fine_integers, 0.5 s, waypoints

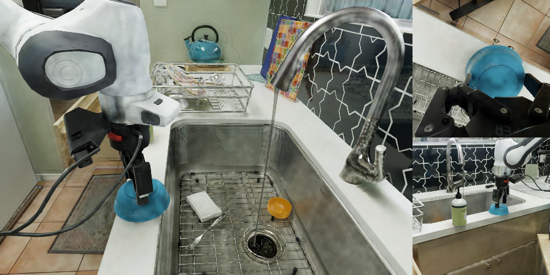R 389 -136 37, -1 1 -100, 42 91 0, 88. Camera 136 -486 394, 72 50 -48, 59 -81 3
38871,-13640,3674,-6795,-30578,-68,8800

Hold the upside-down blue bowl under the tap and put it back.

38932,-13523,11775,-6683,-30697,-104,8800
